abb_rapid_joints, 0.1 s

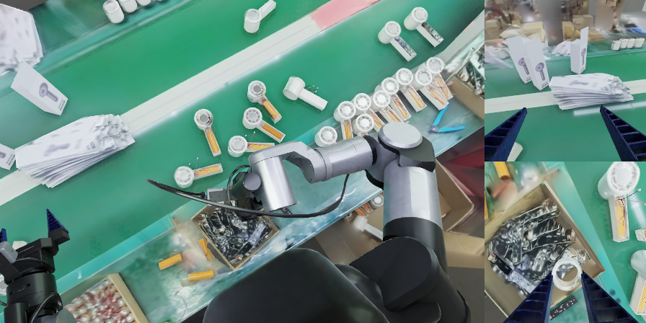R joints -49 -51 53 -126 -58 82 -79, 297 -84 120, 14 29 -95, 91 -41 1, 38. L joints 3 34 16 -115 40 35 96, 495 379 240, 96 -6 -28, -8 -99 -6, 103. Camera 173 -26 1023, 23 -14 -96, -52 -86 0
T_ROB_R: MoveAbsJ [-49.4,-51.1,52.7,-126.5,-57.9,82.4,-78.6], vmax, fine, tool0;
T_ROB_R: g_MoveTo 38.3;
T_ROB_L: MoveAbsJ [3.3,34.1,15.9,-115.3,40.3,35.0,95.9], vmax, fine, tool0;
T_ROB_L: g_MoveTo 103.4;

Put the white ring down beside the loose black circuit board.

T_ROB_R: MoveAbsJ [-44.2,-57.6,49.9,-130.7,-56.7,79.8,-74.8], vmax, fine, tool0;
T_ROB_R: g_MoveTo 0.0;
